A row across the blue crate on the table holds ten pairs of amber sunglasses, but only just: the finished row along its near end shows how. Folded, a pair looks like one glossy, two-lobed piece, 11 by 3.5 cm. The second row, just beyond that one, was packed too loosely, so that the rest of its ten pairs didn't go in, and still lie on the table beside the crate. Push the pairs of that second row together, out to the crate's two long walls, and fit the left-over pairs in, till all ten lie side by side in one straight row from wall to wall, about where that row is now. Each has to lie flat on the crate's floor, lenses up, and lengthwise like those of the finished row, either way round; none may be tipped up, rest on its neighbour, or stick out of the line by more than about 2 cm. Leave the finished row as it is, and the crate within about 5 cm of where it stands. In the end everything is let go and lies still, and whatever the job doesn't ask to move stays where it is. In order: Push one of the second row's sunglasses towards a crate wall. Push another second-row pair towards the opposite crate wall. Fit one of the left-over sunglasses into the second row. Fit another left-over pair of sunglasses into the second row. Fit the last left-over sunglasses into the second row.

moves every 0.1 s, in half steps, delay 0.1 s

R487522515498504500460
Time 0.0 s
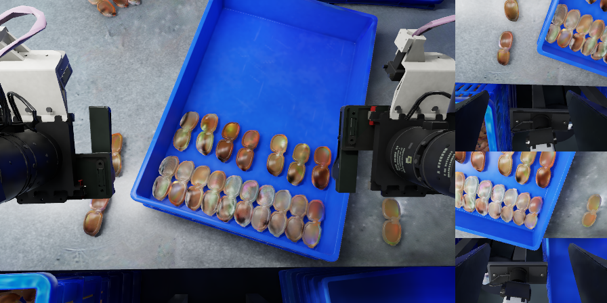C571 R552607286500588547600499502087 L454607283497589546600500506087

R473542533496506500460
R475542527494508502460
R477550527490514502460
R474554535492518500460
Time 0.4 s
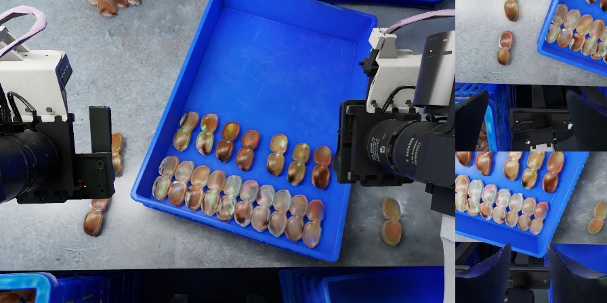C571 R548612290499589546600500503030 L454607283497589546600500506087

R466564545490518500480
R477554531490516500500
R479554531492518500500
R474554535494518500500
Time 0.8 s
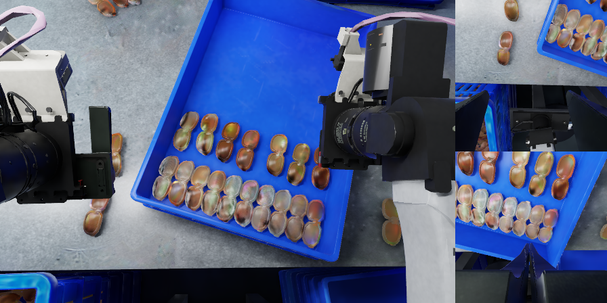C571 R542620296500591542600500499000 L454607283497589546600500506087

R466564543492520500500
R475556531492518500500
R477556531492518500500
R474556535494518500500
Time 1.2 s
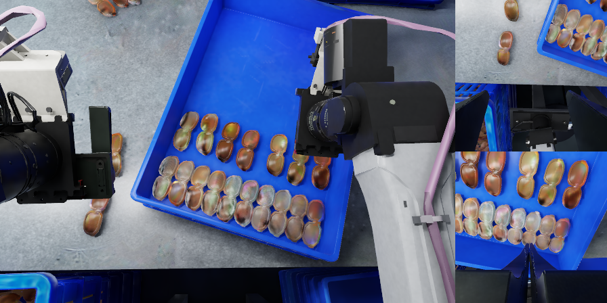C571 R537629302502592539600500494000 L454607283497589546600500506087

R466566543492518500500
R475558529492516498500
R479562525492516498500
R483564527494518498500
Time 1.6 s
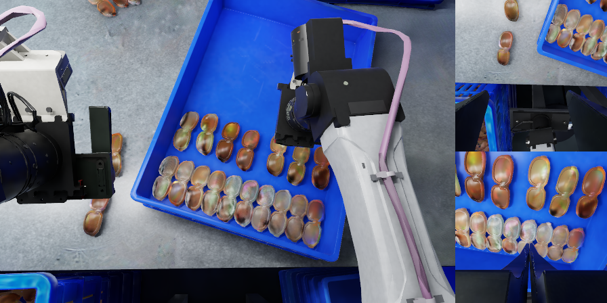C571 R532638308503594535599501489000 L454607283497589546600500506087

R479578529492518498500
R483568517490516498500
R487572511490516498500
R491570512494516498500
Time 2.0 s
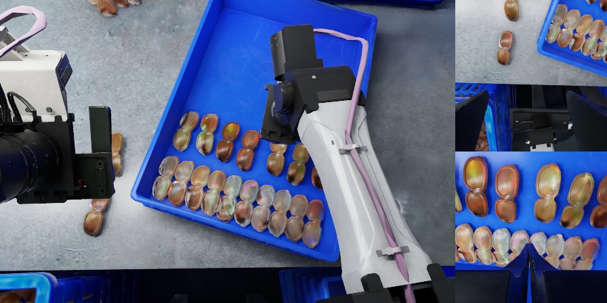C571 R528648313505595531599500484000 L454607283497589546600500506087

R494574510494516498500
R496572504492514498500
R498550502494512498500
R500540500496510498500
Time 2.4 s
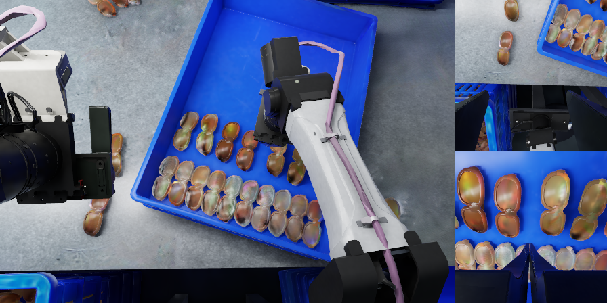C571 R527658315506596529598500478000 L454607283497589546600500506087

R500536500496508498500
R500538498496508498500
R502538496496508496500
R502534496496508496500
